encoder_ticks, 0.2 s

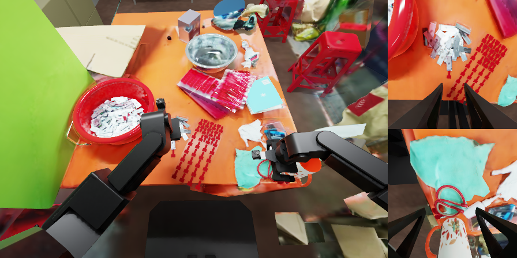R joints -13 44 41 -94 -25 52 68, 388 -263 63, 0 0 -100, 100 -6 0, 99. L joints 13 -14 -39 103 13 49 -89, 478 120 132, 26 -6 -96, 13 -99 9, 41. Torso joints 62. Base. Camera 217 26 642, 49 1 -87, 0 -100 -1
1899,2551,2517,977,1758,2639,2825,99,2193,1884,1606,3215,2192,2603,1032,41,62,0,0,2048

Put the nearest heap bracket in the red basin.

1899,2551,2517,977,1758,2639,2825,99,2299,1828,1470,3147,2319,2688,1033,42,62,0,0,2048
